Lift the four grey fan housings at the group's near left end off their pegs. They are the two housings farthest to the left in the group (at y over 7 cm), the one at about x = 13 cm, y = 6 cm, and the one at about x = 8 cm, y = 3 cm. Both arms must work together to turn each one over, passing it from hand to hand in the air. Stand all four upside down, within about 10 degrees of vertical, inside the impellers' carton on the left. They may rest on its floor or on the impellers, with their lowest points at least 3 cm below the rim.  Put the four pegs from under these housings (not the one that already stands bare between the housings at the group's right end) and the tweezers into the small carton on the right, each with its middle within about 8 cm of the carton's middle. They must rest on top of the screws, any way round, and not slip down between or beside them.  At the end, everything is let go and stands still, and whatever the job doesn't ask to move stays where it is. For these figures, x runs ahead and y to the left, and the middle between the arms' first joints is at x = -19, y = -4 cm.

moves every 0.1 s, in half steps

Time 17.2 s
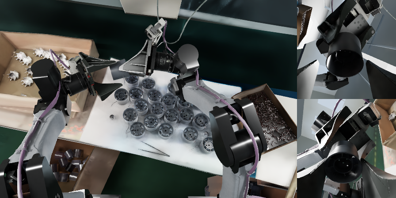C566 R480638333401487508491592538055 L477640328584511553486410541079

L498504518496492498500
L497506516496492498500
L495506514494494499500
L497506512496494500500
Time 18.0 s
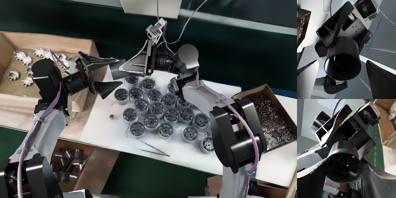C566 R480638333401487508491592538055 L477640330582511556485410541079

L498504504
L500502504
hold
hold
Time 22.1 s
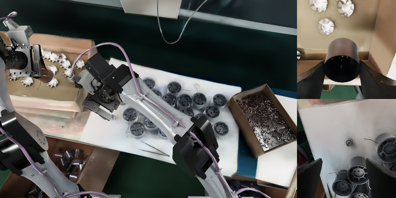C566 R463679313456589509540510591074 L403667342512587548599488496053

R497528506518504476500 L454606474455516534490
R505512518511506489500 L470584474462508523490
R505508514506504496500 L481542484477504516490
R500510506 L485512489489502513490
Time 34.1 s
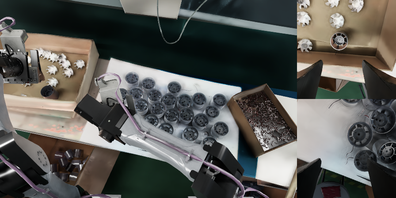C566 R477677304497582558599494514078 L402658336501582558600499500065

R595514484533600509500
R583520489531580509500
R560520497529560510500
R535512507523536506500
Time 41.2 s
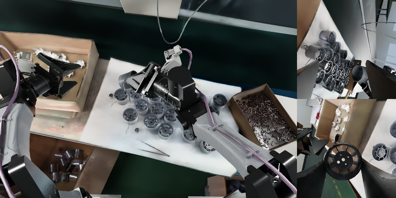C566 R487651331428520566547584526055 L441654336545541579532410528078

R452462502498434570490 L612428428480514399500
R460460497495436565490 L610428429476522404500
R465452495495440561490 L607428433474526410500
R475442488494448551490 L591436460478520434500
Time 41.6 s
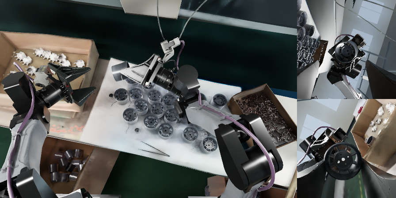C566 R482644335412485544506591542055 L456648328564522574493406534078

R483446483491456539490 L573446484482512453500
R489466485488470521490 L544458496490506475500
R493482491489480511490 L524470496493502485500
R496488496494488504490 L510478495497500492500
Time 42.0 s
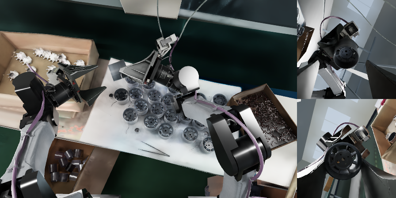C566 R481640332409475533489592538055 L463645328569517570480411541078

R496490502498494502490 L508478495
R496492504 L509478493
R497492506 L509478493506502501500
R496496504 L508482495506502501500
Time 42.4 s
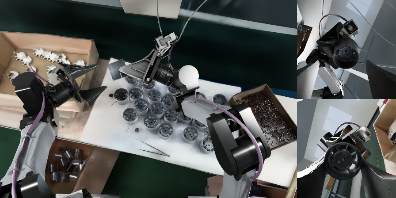C566 R480639332408475531487592538055 L463643327569517570480411541078

L504490498
L502494500
hold
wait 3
L522492502
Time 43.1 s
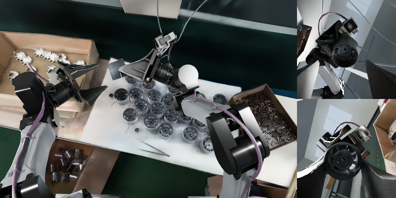C566 R480639332408475531487592537055 L464642327570516570480411541078

L544488502500504500500
L549490508
L538496517
L524500522498494500500
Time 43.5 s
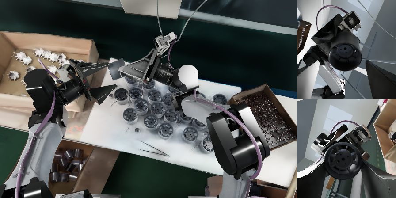C566 R480639332408475531487592537055 L473640327572516567482410540078

L520500522498492500500
L514502521498492500500
L512502519498494500500
L503502518498494500500
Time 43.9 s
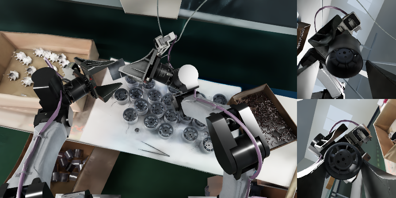C566 R480639332408475531487592537055 L476640329571516568482410540078

L499502516498494500500
L497502514
L497502512
L497500512
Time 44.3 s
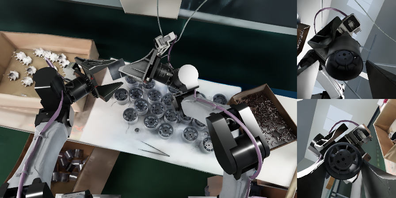C566 R480639332408475531487592537055 L476640329570516569481410540078

L497500510
L497500510
L499500508
L499500506
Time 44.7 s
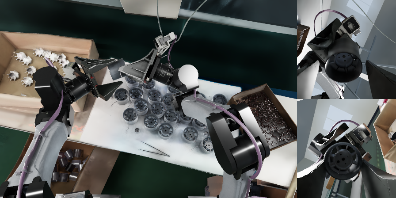C566 R480639332408475531487592537055 L476641330570517570481411540078

L500498504
hold
hold
hold
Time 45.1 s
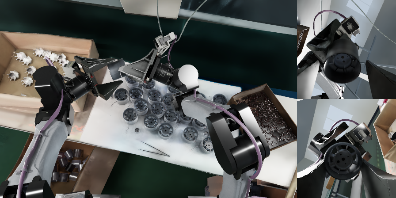C566 R480639332408475531487592537055 L476640331570516570481410540078

hold
L500500500500500500460
L500500500500500500460
L500500500500500500475
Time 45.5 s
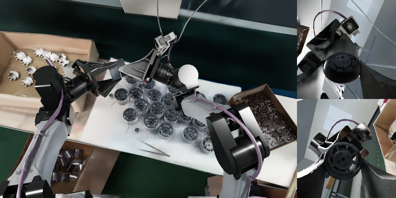C566 R480639332408475531487592537055 L476640331570516570481411540053

L500502500500500500484
L500500500500500500484
L500502500500500500484
R500500500500500502520
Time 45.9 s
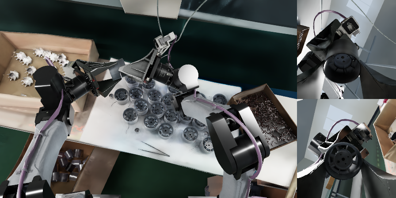C566 R480639332408475531487592537057 L476640331570516570481411540053

R500500500500500502520
R500500500500500500515
hold
R500496500
R500496500
R520488502 L478492496502498500490
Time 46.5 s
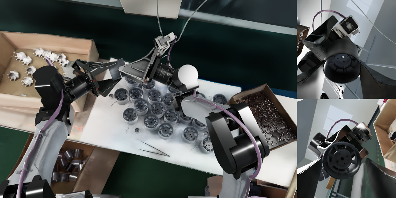C566 R480639333408475531487592537074 L476640331570516570481410540053

R541480507502502502500 L455484494506494501490
R546484496503504492500 L431488494504496504490
R538490479504504482500 L415492491504498506490
R518504456505510463500 L403496522512494527490
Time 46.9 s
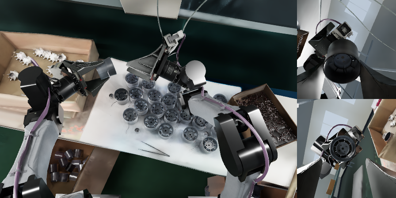C566 R486640336409483537495595531074 L465640332565518574479411541053

R506518447510516451500 L396506553518490549490
R498524448517522442500 L388514578524484568490
R490526457525528436500 L379518588527480582490
R491542461522532428500 L369526585524480590490
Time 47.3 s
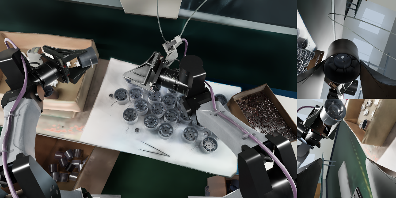C566 R486646328412515546528593523074 L448641344552531579502407536053

R500554470520536422500 L358534578518480595490
R504570482517540416500 L349542563508484600490
R507572491515542414500 L346546551502488600490
R512562495515542414500 L342546535494494601490
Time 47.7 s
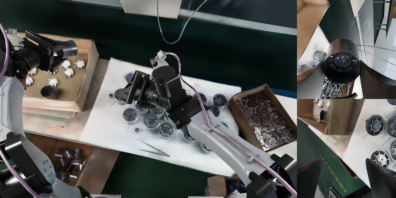C566 R483661319436553556570571512074 L427647355529549582540416536053

R518552499515544416500 L339548521488498599490
R521556492513546417500 L338546503480506598490
R527570482509546413500 L339546491474510594490
R540574455507548417500 L342546477467516591490
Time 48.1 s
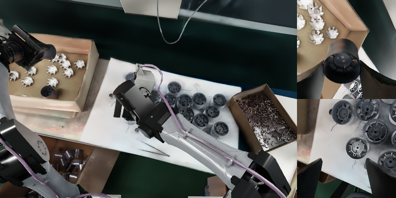C566 R484674312478575562596529498074 L405653357505566575573446542053

R551572436510548425500 L345546465461520588490
R545540442516542451500 L360562459454524580490
R529510461520536474500 L372578458448528573490
R515488489519526492500 L407602464446524547490
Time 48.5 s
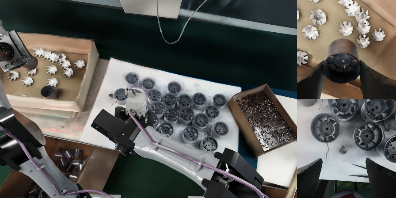C566 R491682301512576564598499482074 L388663353488580558591485540053

R506486501516518501500 L433618467446518525490
R502492504510510501500 L455600470457510510490
R504498500506504498500 L472576472466504505490
L480534480482502503490
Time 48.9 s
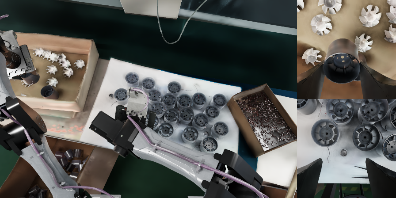C566 R491681301515573567597501477074 L383680349487592538593498536053

R502500496 L483506485492500505490
R502500496 L487498489
L489500489
L491500489
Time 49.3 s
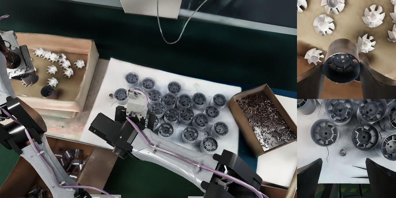C566 R491681301516572567597500476074 L382679349486592538593500536053

L491502489
L491506491
L493506491
L494506495
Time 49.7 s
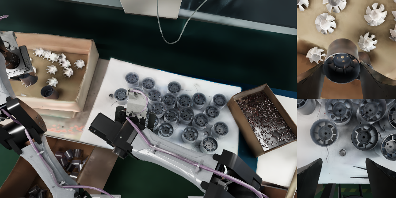C566 R491681301516572567597500476074 L381679348486592537593500536053

L496504496
L500504498
hold
hold
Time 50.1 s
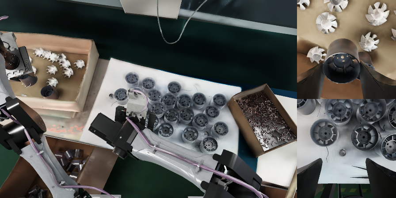C566 R491681301516572567597500476074 L381680348486592536593500536053

hold
R502536500498500496470 L505524492498500498490
R506570500495500492470 L511548483
R508582499495500492484 L512560479496500496490
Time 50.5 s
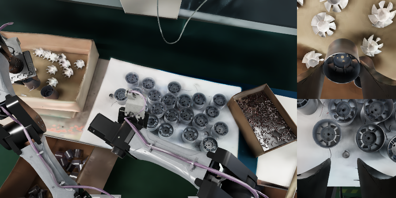C566 R490685302516572567597500476045 L382689347488594533593500536053

R517582493495500492500 L509536483
R517566493496500494500 L502504498506500503490
R517556493 L500498498506500503490
R517550493 L502496498506500503490
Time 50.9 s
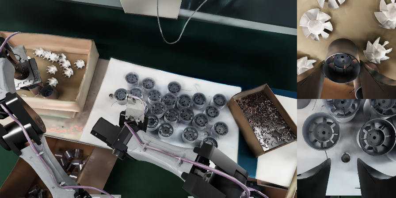C566 R489694302517572567597499476044 L382696346488594533593500536053

R517548493498500496500 L502504498
R514540495 L502508496
R514534495498500498500 L503512494
R512524495 L504510496502500500490
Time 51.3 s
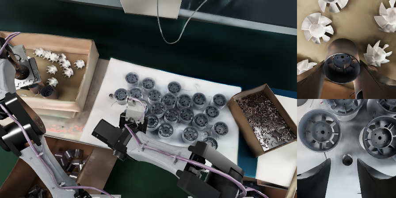C566 R489698302516572568597501476044 L381696347486593535593500536053

R512518497498500500500 L502508496502500500490
R512518495 L503508494
R516518495 L505508492
R517518493 L505508492
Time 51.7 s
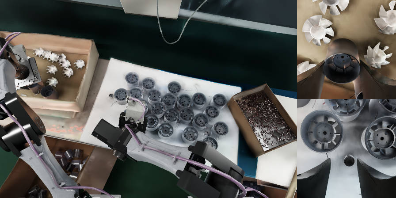C566 R488698303515572568597502476044 L381696348486592536593500536053

R517518493 L505508492
R517518493 L505508492
R517518493 L505508492
R512512495 L505506492
R504504498 L505506492
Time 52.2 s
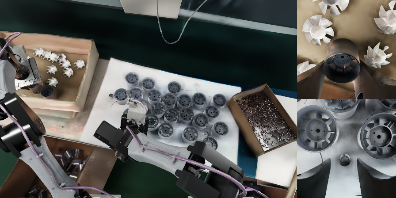C566 R490700302516572567597500476044 L381696347485592537593500536053

L505506492
L505506494
L505506494
L503506494
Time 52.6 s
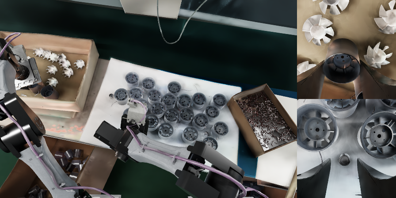C566 R490700301516572567597500477044 L381696347485592537593500536053

L503506494
L504506496
L502504498
L502504498
L502504500
L502504500
L500504500
hold
L500504500
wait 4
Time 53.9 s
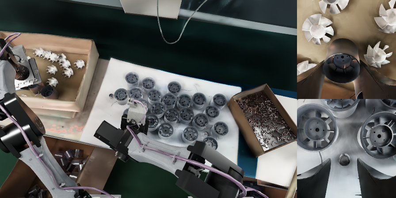C566 R490700302516573567597500477044 L381696347486592537593500536053

R500500500502500500460 L500504500500500500514
R500498500502500500460 L500504500500500500514
R502500500500500500477 L500502500500500500511
R502500500500500500485 L495488510504500504500
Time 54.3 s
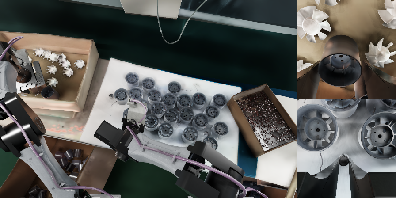C566 R490700302516573567597501477016 L383700345488594533593499536065

R502498500500500500485 L493478513506500505500
R502498500500500500485 L493478513506500505500
R492468505504500504490 L490458519509500507500
R483436511507500509490 L486438525513502509500
R485398513507502509490 L490402523515502509500
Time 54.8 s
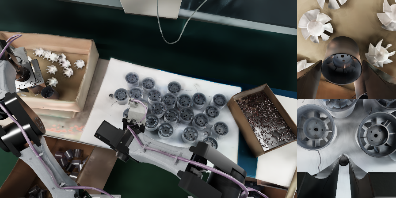C566 R491697301517573567597499477016 L382697346487593534593500536065

R484368519509504511490 L497376512513502507500
R516362519507506509490 L508360501515498507500
R551372514502508504490 L514346497521496510500
R600408520502512502490 L518330495531492513500
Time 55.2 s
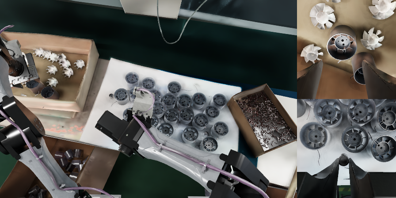C566 R498679302519573566596499473016 L383683344486592536593500536065

R619436530504514504490 L518318497540488517500
R645468528502514502490 L518352497533486515500
R652490523498514498490 L514394497525486510500
R652498521496510498490 L510448497514490503500
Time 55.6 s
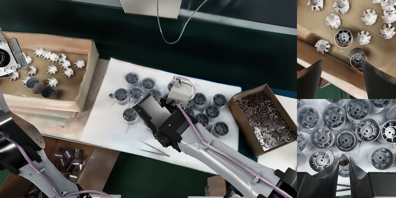C566 R524673308526571565592503460016 L383661344476583550591501542065

R650498522496508498490 L510478499506494500500
R648496520496506496490 L510482501504496500500
R646498518494504497490 L508478501506498501500
R642500524492502497490 L508478501506498501500
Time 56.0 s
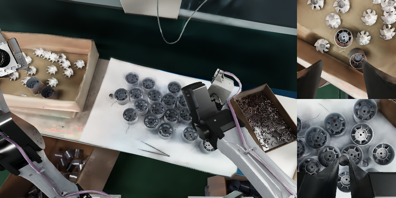C566 R552672313534570562586504449016 L383662343476584549590501543065

R641502530490500497490 L510478501
R639502531490498497490 L508478501506498501500
R639502529490496499490 L508478501
R637504529492494501490 L504484502
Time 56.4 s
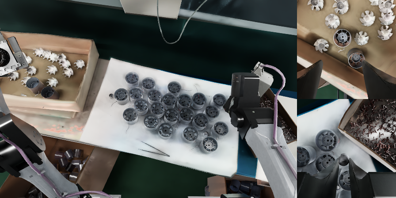C566 R581671317541571557580501440016 L384659344475582551590500544065

R635504535492494503490 L502494500
R623518534492492505490
R615528533493492507490 L500504500
R581550531495488506490
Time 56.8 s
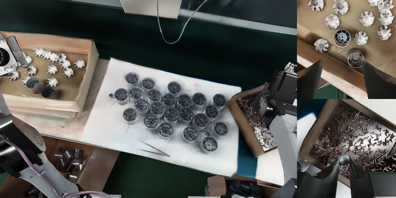C566 R605678318544575550577498436016 L384659344475582551590500544065

R555562538500486504490
R521558536504486504490
R499564518500488504490
R489556507499490506490
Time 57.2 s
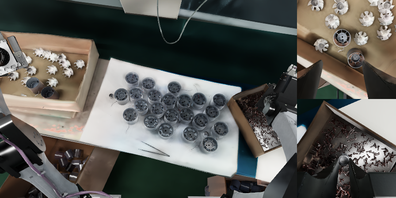C566 R611685322543573554579499439016 L384659344475582551590500544065

R491544507499494506490
R493524513502494504490
R497512514504496502490
R495510512
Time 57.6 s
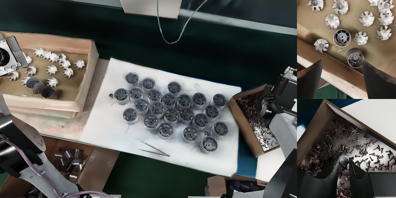C566 R611688323543571556580499439016 L384659344475582551590500544065

R495510508500496504490
R493512507498496504490
R493512507498496504490
R493512507498496504490
R493512507498496504490
R495510506
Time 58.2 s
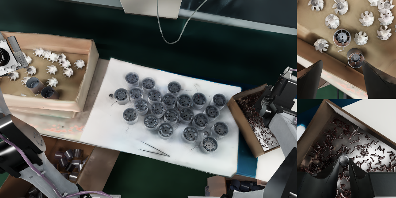C566 R611689323542572555580500440016 L384659344475582551590500544065

R497504506
R497500506
R499500506
R498500504
R498500504
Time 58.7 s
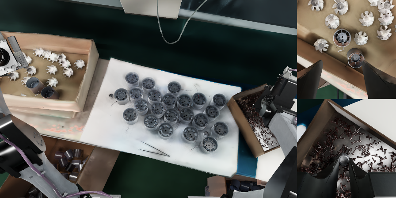C566 R610689324541572556580500441016 L384659344475582551590500544065

R498500504
hold
hold
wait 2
R500500500500500500514
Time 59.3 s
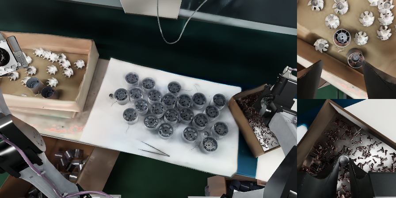C566 R610689324541572556581501441017 L384659344475582551590500544065

R500500500500500500512
R500500500500500500510
R502492500
R502492500
R504492500
R507458509508502495500
